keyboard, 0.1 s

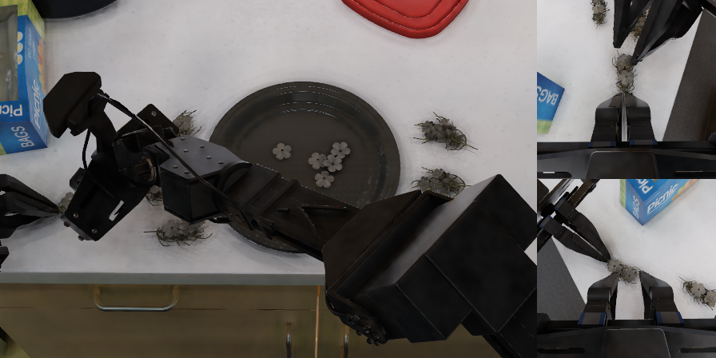R -226 808 442, -56 76 33, 51 0 86, 29. L -282 836 425, 69 66 28, 37 0 -93, 3. Camera 852, -3 88 48, 100 4 0

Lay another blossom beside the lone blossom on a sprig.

R> a2 r9 w2 i1 j1 x1 L> x3
